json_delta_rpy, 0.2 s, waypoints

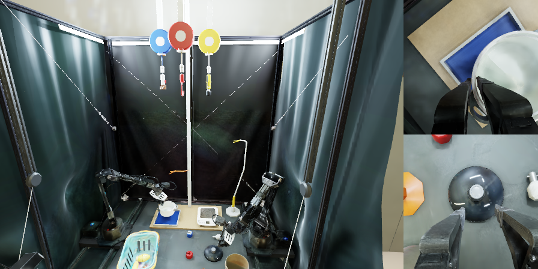R -78 -221 94, 14 58 -80, 97 -25 -2, 39. L 228 208 110, 31 -19 -93, -54 -84 -1, 6. Camera -999 -168 1026, 96 6 -28, 6 -100 1

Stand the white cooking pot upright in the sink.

{"right": {"grip": 0.67}, "left": {"position": {"x": 0.1, "y": -1.0, "z": -16.5}, "rotation": {"roll": 0.1, "pitch": 0.0, "yaw": -0.1}, "grip": 0.00}}
